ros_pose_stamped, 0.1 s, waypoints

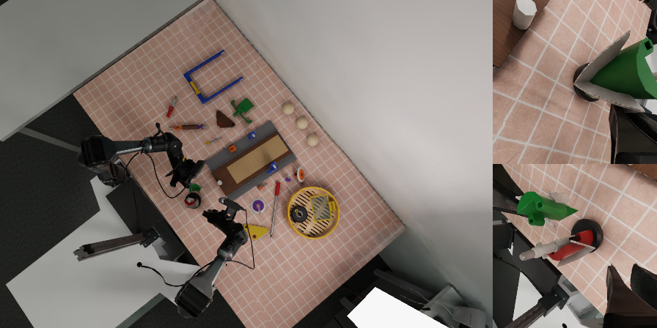R 225 -100 107, -20 56 -80, 36 -72 -60, 18. L 217 53 105, -29 -58 -76, -77 -33 55, 2. Camera 341 -178 1400, 9 11 -99, 78 -63 0
right_pose: {position: {x: 0.2254, y: -0.1002, z: 0.1075}, orientation: {x: -0.925, y: -0.210, z: 0.038, w: 0.314}}
right_gripper: {position: 0.0176}
left_pose: {position: {x: 0.2166, y: 0.0528, z: 0.1053}, orientation: {x: 0.814, y: -0.465, z: 0.021, w: 0.347}}
left_gripper: {position: 0.0023}

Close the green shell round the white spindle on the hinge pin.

right_pose: {position: {x: 0.2080, y: -0.0951, z: 0.0960}, orientation: {x: -0.913, y: -0.182, z: 0.089, w: 0.354}}
right_gripper: {position: 0.0172}
left_pose: {position: {x: 0.2068, y: 0.0442, z: 0.1013}, orientation: {x: 0.765, y: -0.551, z: 0.031, w: 0.333}}
left_gripper: {position: 0.0000}
